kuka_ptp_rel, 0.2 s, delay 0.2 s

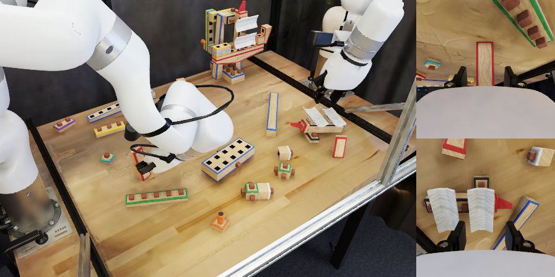R joints 16 -21 30 37 -6 63 158, -187 -275 150, 28 7 -96, 37 91 18, 50. L joints 115 -13 -145 48 20 75 -152, -53 244 73, 66 27 -70, -37 93 1, 57. Camera -679 499 700, 63 -45 -64, -58 -82 0

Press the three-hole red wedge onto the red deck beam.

R: GRIP(49.9)
L: PTP_REL {A1 0.67, A2 -0.15, A3 0.38, A4 -2.38, A5 0.84, A6 -2.86, A7 -0.22}
L: GRIP(57.3)
